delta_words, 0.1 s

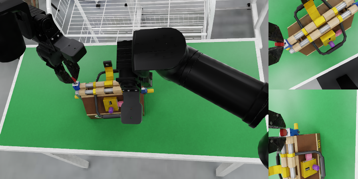R -94 692 334, -3 97 25, -100 -4 5, 17. L -317 691 370, 0 99 -17, -56 -14 -82, 8. Camera 915, -15 90 41, 99 16 0

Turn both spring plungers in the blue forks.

R left 1 ccw 2 tipright 1 close 17 L away 1 ccw 3 tipleft 1 close 8
